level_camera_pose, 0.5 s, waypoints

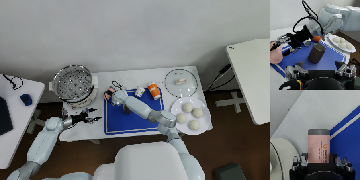R -241 1276 552, -46 79 40, 67 61 -42, 59. L -273 1138 348, 84 40 36, 51 -39 -77, 89. Camera 1313, -1 91 42, 100 1 0
R440819388454579540567561458059 L432785337584540536551461423089

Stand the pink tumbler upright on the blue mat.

R444816348454579540567561458048 L440777350587542527547450427090
